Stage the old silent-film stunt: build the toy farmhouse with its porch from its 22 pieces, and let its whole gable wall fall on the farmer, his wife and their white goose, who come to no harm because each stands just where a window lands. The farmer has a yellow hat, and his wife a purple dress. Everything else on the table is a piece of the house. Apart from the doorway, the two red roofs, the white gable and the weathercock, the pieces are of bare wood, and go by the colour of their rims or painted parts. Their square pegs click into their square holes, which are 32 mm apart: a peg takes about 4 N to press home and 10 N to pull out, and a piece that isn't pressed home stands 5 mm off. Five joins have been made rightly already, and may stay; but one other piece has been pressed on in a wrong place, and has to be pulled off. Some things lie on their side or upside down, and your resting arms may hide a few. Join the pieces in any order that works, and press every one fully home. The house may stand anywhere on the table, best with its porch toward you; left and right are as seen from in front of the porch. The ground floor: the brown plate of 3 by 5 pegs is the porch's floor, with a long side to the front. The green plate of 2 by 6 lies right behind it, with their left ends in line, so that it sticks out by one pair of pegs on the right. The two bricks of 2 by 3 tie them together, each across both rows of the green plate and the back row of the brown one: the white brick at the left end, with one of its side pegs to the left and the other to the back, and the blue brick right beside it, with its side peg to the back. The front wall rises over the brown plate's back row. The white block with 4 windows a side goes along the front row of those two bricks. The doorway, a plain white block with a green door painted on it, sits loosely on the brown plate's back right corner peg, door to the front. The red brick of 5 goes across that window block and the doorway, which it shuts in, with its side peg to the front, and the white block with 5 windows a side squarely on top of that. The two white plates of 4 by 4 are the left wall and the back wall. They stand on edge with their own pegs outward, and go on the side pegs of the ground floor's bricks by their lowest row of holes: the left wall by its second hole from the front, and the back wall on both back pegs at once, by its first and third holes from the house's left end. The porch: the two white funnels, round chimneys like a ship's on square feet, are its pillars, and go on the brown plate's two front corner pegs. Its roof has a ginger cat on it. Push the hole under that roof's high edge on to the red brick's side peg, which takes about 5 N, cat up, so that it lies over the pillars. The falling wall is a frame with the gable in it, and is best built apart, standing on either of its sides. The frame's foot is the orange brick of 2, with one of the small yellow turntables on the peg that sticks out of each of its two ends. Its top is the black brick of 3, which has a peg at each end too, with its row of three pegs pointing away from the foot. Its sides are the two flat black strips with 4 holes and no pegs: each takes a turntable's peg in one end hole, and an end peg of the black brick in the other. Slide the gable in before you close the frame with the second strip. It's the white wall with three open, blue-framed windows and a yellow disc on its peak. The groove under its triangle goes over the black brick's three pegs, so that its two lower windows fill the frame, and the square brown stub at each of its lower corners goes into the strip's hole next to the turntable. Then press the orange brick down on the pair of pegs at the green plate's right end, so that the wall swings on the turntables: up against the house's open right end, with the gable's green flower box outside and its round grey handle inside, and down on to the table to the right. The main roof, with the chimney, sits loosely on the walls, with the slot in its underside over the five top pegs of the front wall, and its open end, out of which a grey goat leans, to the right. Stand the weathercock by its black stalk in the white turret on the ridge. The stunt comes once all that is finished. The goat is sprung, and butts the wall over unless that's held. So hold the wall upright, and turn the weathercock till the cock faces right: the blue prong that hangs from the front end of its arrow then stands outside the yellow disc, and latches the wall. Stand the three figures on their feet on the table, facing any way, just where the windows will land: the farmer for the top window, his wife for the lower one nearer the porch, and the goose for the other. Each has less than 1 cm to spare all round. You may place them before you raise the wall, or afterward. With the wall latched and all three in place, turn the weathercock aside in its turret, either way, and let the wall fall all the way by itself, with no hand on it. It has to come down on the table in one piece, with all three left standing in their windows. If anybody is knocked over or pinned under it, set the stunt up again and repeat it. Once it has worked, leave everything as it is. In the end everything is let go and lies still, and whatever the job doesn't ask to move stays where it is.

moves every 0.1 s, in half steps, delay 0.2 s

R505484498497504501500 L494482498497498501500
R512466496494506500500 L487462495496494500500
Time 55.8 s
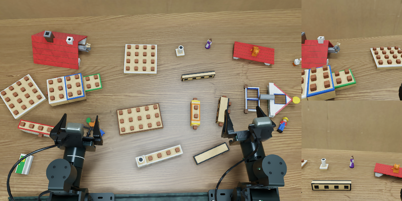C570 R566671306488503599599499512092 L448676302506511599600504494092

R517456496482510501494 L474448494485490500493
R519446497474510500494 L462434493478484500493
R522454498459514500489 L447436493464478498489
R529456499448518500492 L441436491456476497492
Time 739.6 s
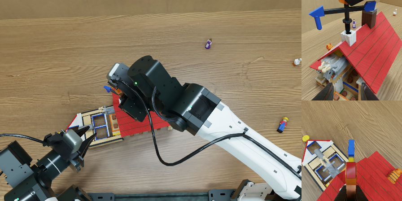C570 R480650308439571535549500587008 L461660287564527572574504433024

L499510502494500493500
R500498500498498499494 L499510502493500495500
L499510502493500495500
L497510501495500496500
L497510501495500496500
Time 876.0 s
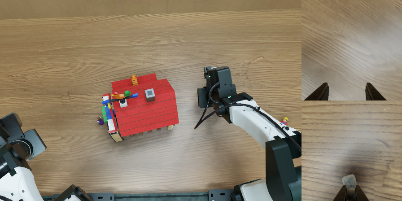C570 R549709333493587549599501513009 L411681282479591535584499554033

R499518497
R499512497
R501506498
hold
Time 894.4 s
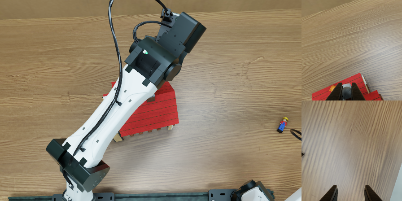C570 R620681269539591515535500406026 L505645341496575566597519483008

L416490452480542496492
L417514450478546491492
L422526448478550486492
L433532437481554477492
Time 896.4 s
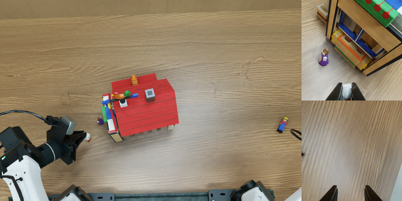C570 R620681269539591515535500406026 L448692292560558556578477441008

L548568514516516504492
L535554504503510497492
L525538497498506495492
L517512501501504492492
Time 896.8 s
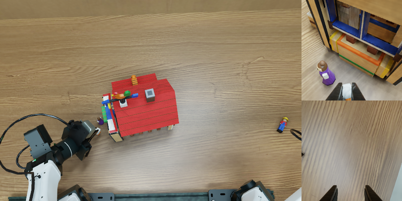C570 R620681269539591515535500406026 L455706297560554559570500429009

L516496502505504489492
L512488503508504492492
L507484503509504495492
L507484505509504495492
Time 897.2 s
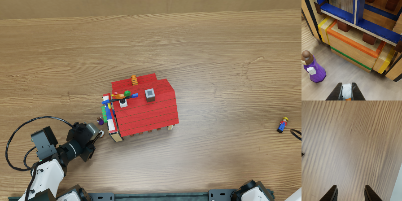C570 R620681269539591515535500406026 L456711297561554558570498429009

L507484503509504495492
L509484504509506495492
L509484504509504495492
L509484504509504495492
L507484503508504497492
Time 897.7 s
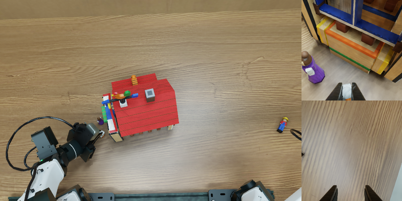C570 R620681269539591515535500406026 L456711297561554558570498428009

L507484505506504496492
L507484505508504497492
L507482505508504497492
L507484505508504497492
L507484505508504497492
L507484505506504496492
L507484505506504496492
L507482505508504497492
L507484505508504497492
L507484505508504497492
L507484505508504497492
L507484505506504496492
L507484505506504496492
L507484505508504497492
L507484505508504497492
L507484505506504496492
L507484505506504496492
L507484505506504496492
L507484505508504497492
L507484505508504497492
L505486504505502498492
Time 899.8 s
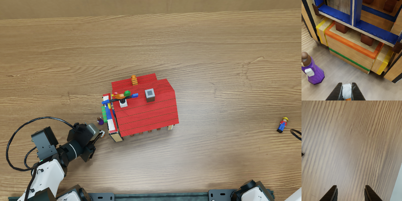C570 R620681269539591515535500406026 L456711297562553558569498428009

L505486504505502498492
L502488505505502498492
L502488505505502498492
L503488503505502498492
L505488504
L505488504
L503488503
L502488505
L503488503
L503488503
L503488503
L503488503
L503490503
L503488503
L503490503
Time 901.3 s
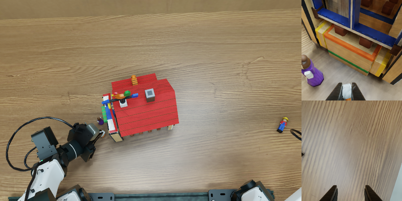C570 R620681269539591515535500406026 L457710297563552558569498428009

L502490505
L502492505
L502492505
L500492504
L500492504
L500492504
L502492505
L503492503
L503492503
L500492504
L500492504
L500492504
L500494504
L500498504
L500502504
L501506503
L502504501
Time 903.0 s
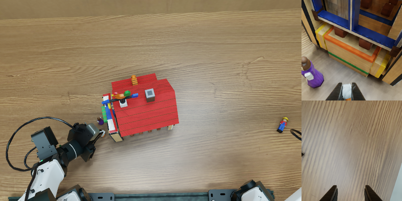C570 R620681269539591515535500406026 L457710297563551558569498427009

hold
hold
hold
L503500499503502499516
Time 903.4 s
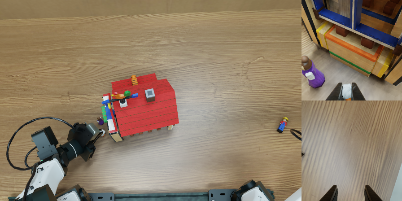C570 R620681269539591515535500406026 L457711297563551558569499427009

L503500499503500499516
L501500498501500498512
hold
hold
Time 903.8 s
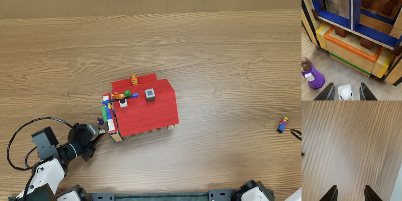C570 R620681269539591515535500406026 L457711297563550559568499427023

hold
hold
R503486514501492503500 L490480509505500504500
R505474528502486505500 L482460518512500507500
R513474547494478515500 L465450516517500511500
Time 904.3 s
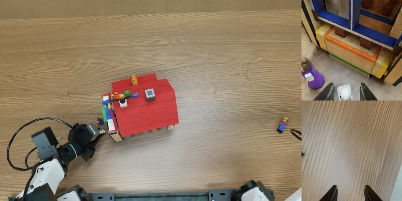C570 R620681269539591515535500406026 L457711297564550558568498427023

R515486558488474523500 L456448506514500512500
R519502579480466533506 L447460493504496517500
R520514591473462539506 L434464492499492523500
R521526604471458542506 L424466501487480525500
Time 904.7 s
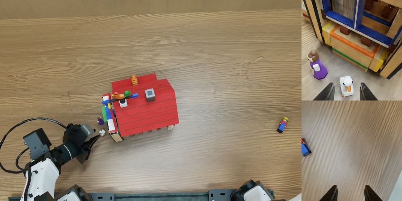C570 R623677274532594514541499409026 L454707295563552558570494429023

R518538607469458543500 L419472503474470526500
R508554605470458541505 L418472505464460524500
R502566605470460540500 L417474506455448520500
R491576594472462540500 L414470503453436519500
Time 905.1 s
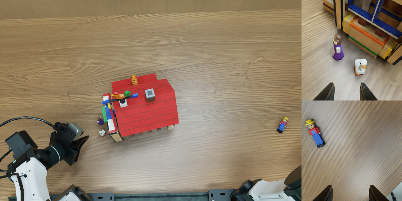C570 R627682291502600496562496421035 L444701293553561558578491438023

R485586587473464539500 L410464497454426517500
R480586568475470533500 L409456490458420517500
R477584555479474528500 L408452486463416517500
R476566536484480522505 L412444478469412517500
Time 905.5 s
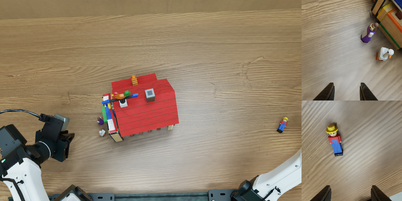C570 R627694306483596477577498436038 L433697292532577555593486465023

R479554524490484518505 L413436474475410518500
R485530505494490508500 L417430470483410519500
R490512494497492501500 L421426467487410521500
R490520487493496501500 L430430466492418520500
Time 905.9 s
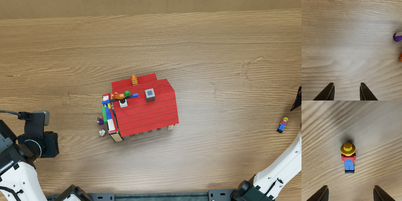C570 R624704312477592467583501444042 L422689289507587548599489506023

R486532486488500504500 L437434469496426520500
R489526489490500502500 L451446473499442517500
R489524491490500502500 L461454479500454515500
R489524491490500502500 L473486487497472507500
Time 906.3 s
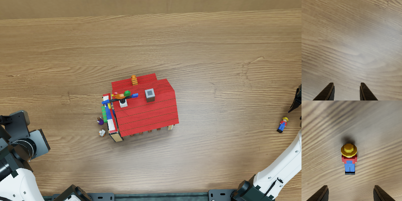C570 R624706311476591466583501444042 L414681284485590542591496541023

R489522491490500502500 L482514492493484501500
R489522491490500502500 L487516495494492500500
R489522489490500502500 L489512495495494502500
R491522490490500502500 L489504495496494505500
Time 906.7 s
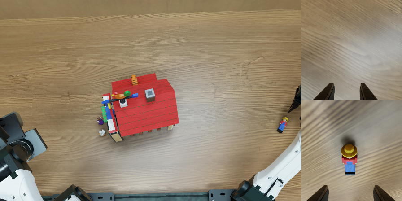C570 R624706311476591466583501444042 L412680283480590538586497551023

R491522490490500502500 L489500495498492506500
R490522492490500502500 L489500495498492506500
R490522492490500502500 L489500495498494506500
R490522492490500502500 L488500497498494506500
R490522492492500503500 L489500495498494506500
R492522492492500503500 L489500495498494506500
R490518492492498503500 L489498495498494506500
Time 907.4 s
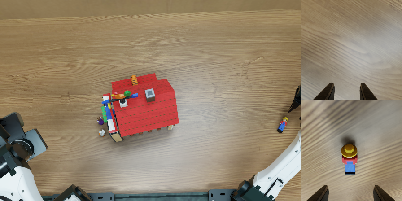C570 R623706311476591466583501444042 L412681283482591537586497551023

R492516492493500501500 L489498495498494506500
R494514493493500501500 L488498497500494506500
R494514493493500501500 L489498495500494506500
R494514493495500502500 L489498495498494506500
R496514494 L489498495498494506500
R494514493 L489498495500494506500
R494514493495498502500 L489498495500494506500
R494514493495500502500 L489498495498494506500
R494514493495500502500 L489498495498494506500
R494514493495498502500 L489498495498494506500
R494514493495500502500 L489498495500494506500
R494512493495500502500 L488498497500494506500
R494514493495500502500 L491498496498494506500
R494514493495500502500 L491498496498494506500
R494512493495500502500 L491500496498494506500
R494514493495500502500 L491498496498494504500
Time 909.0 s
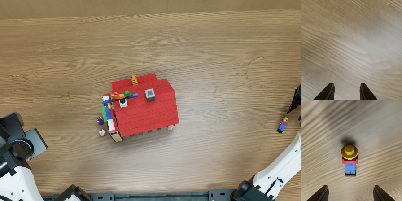C570 R623707311475590465583501444042 L412681283481591537586497552023

R494514493495498502500 L491498496498494504500
R494514493495500502500 L493498497500496504500
R494512493495500502500 L493498497500496504500
R494512493495498502500 L493498497500496504500
R494512493495498502500 L491498496498494506500
R494512493 L491498496498494506500
R494512493 L493498497500496504500
R494512493 L494498498
R494512493 L496498498
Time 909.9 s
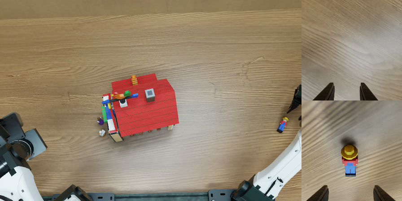C570 R623707311475590465583501444042 L411681283480591536585498552023

R494512493 L494498498
R494512493 L494498498
R495510496 L494498498
R498506499 L494498498
L494498498
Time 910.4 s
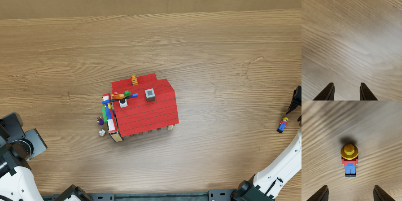C570 R622708310475589463583500444042 L411681283480591536585498553023

L494498498
L496498498
L496498498
hold
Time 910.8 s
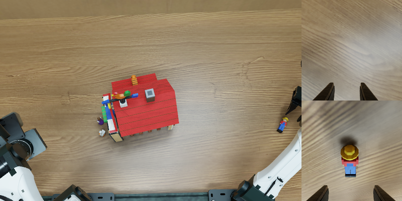C570 R622708310475589463583500444042 L411681283480591536585498553023

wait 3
R501490503505498498500
R501482503509494495500
R495496496508492497500
R490506492508492497500
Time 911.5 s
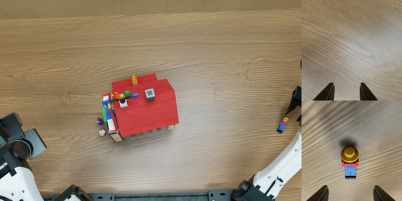C570 R622709310475589463583500445042 L411681283479591536585499553023

R491506490508494497500
R493500491508496497500
R498490495509496495500
R499484497509496495500
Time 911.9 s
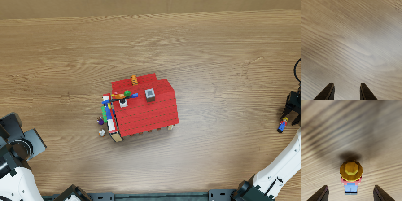C570 R621715308475589462584501446042 L411681283478591536584499553023

R501482498509498495500
R502482501507498494500
R502482501504500495500
R502484501503502497500
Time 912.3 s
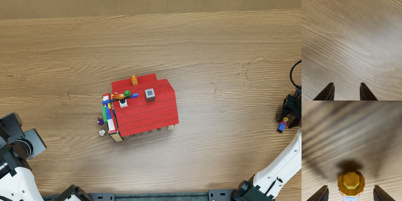C570 R619719306475589462585501447042 L411681283478591536584499553023

R500490500503502499500
R499494497501502498500
R498494499
R500492500
R500492500
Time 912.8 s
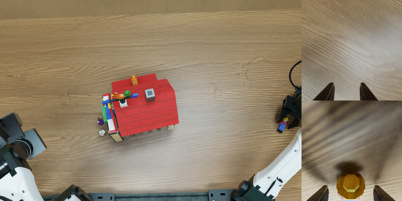C570 R619720306475589461585501447042 L411681283478591536584499553023

R500492500
R500492500
R500492500
R500492500
R502490501
R502490501
R501490503
R503492503
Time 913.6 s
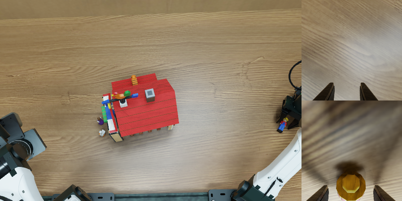C570 R619720306475589461585500447042 L411681283478591536584499553023

R503490503
R503490503
R503492503
R503492503
R503492503
R501490503
R503490503
R501490503
R503492503
R503492503
R501490503
R501490503
R501490503
R503492503
R503492503503500499460
R503492503503500499460
R503492503503500499481
R503492503503500499481
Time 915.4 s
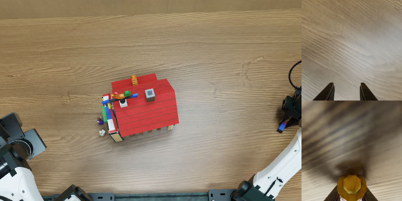C570 R619720306475589461584500446020 L411681283478591536584499553023

R503492503503500499481
R503492503
R503492503
R503492503
R503492503
R503492503
R503494503
R503496503
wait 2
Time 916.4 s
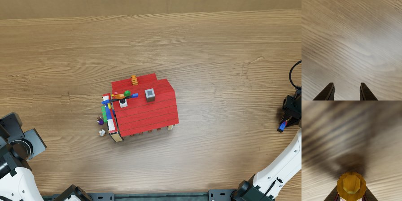C570 R619719306476589462584500446020 L411681283478591536584499553023

R508470512507500494490
R514442523513500490490
R496438514511498485490
R476452501505494483490
R442462482500488474490
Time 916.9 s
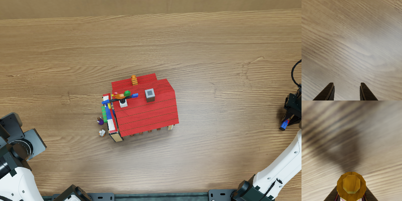C570 R620714307478591465585500447020 L411681283478591536584499553023

R424468475499486467490
R409466464505484452490
R407468459514484441490
R411480443522486438490
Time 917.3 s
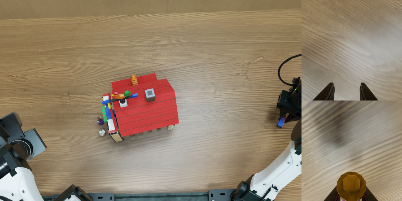C570 R610706306495595469588490454020 L411681283478591536584499553023

R424492433529490436490
R438506435537494442490
R450514444547496446490
R457520469554500453490
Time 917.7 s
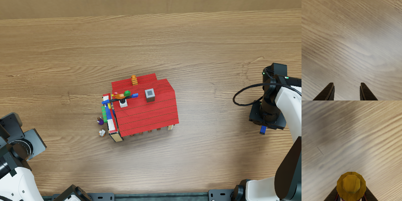C570 R593701299528595489588470464020 L411681283478591536584499553023

R458520487559502462490
R455516509565504473490
R453512519569504479490
R448504520571504491490
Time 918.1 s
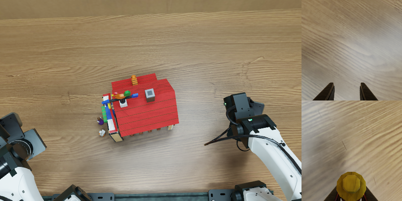C570 R580704297545586524586466461020 L411681283478591536584499553023

R447500513572504498490
R454508500564504503490
R464518493555504503490
R481526488542506503490
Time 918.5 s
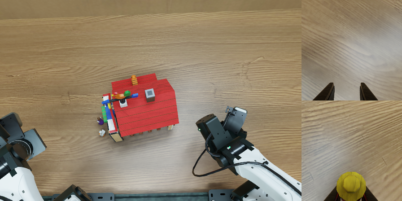C570 R568705302543571556588481457020 L411681283478591536584499553023

R493528486534506501490
R507528488521508496490
R515530489512508492490
R520526489506508492490
